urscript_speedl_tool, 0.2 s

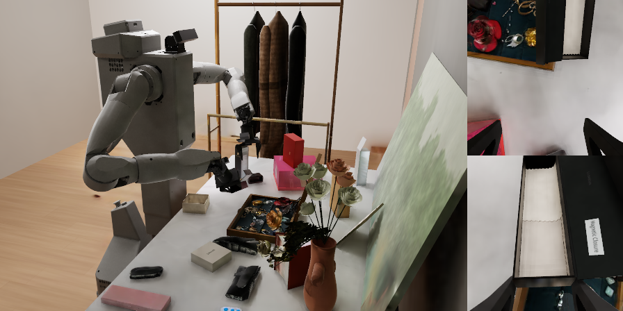R 5 749 1644, 40 76 51, 91 -42 -8, 49. L 78 698 1889, 9 87 -48, -97 18 13, 73. Camera 888, 0 34 94, 100 0 0

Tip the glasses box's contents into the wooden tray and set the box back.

speedl(in_tool([0.029, -0.102, 0.096, 0.38, 0.45, 0.42]), a=5) # right
rq_move(232) # right
speedl(in_tool([0.000, 0.000, 0.000, 0.00, 0.00, 0.00]), a=5) # left
rq_move(51) # left
